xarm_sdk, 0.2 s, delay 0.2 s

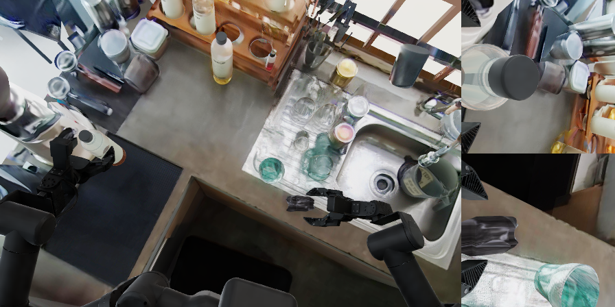R 386 -109 44, -15 62 -77, 97 22 -1, 74. L 308 563 200, 74 11 -66, 14 -99 0, 107. Camera 217 104 1253, 19 7 -98, 37 -93 0
right.set_servo_cartesian([386.1, -108.9, 43.6, -179.3, -39.8, 102.5])
right.set_gripper_position(584)
left.set_servo_cartesian([307.9, 562.9, 199.6, -180.0, -48.8, 8.1])
left.set_gripper_position(843)

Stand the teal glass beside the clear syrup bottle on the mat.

right.set_servo_cartesian([388.9, -140.6, 94.0, -179.7, -40.0, 102.7])
right.set_gripper_position(596)
left.set_servo_cartesian([257.2, 540.7, 182.4, -179.9, -44.5, 6.1])
left.set_gripper_position(847)
